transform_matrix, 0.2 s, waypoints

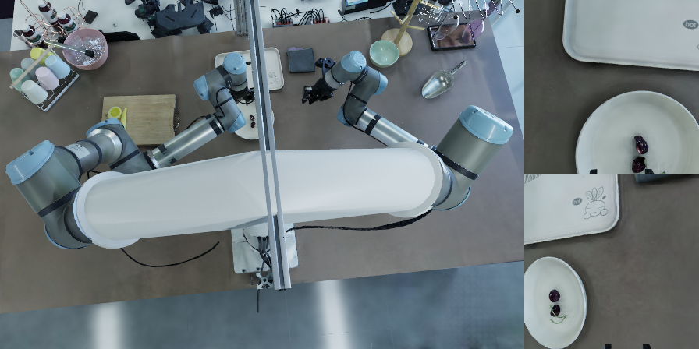R 524 -243 159, 0 46 -89, -2 -89 -46, 31. L 546 33 146, -1 0 -100, 12 -99 0, 44. Camera -192 6 1647, 27 -2 -96, -10 -99 -1
right matrix: 1.000 -0.017 0.002 0.524 -0.016 -0.888 0.460 -0.243 -0.006 -0.460 -0.888 0.159; gripper: 0.031
left matrix: 0.992 0.123 -0.007 0.546 0.123 -0.992 -0.002 0.033 -0.007 0.002 -1.000 0.146; gripper: 0.044

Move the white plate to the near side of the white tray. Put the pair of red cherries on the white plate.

right matrix: 1.000 -0.017 0.003 0.524 -0.016 -0.888 0.460 -0.243 -0.005 -0.460 -0.888 0.160; gripper: 0.032
left matrix: 0.992 0.125 -0.007 0.549 0.125 -0.992 -0.002 0.038 -0.007 0.001 -1.000 0.149
